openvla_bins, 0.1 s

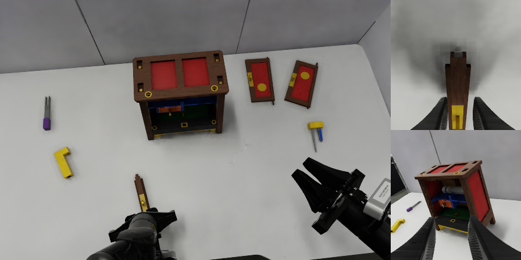R 194 72 516, -70 -64 32, 69 -50 52, 30. L -118 210 700, -11 5 99, -95 28 -12, 22. Camera 760, 1 -37 -93

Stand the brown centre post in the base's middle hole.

128 128 128 128 128 128 77 128 128 130 128 128 128 56
